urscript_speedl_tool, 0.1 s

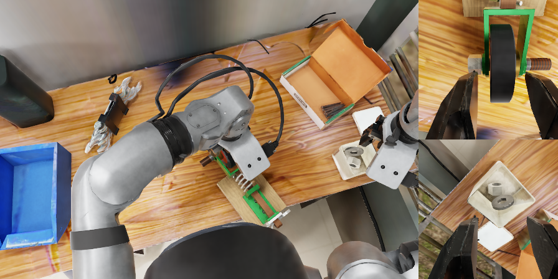R 298 587 176, 0 100 -1, -88 0 47, 43. L 29 623 195, -1 100 1, -81 0 -58, 42. Camera 698, 0 95 31, 100 0 0

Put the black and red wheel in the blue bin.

speedl(in_tool([0.004, -0.007, 0.003, 0.03, 0.02, 0.03]), a=5) # right
rq_move(121) # right
speedl(in_tool([0.000, 0.000, 0.000, 0.00, 0.00, 0.00]), a=5) # left
rq_move(136) # left
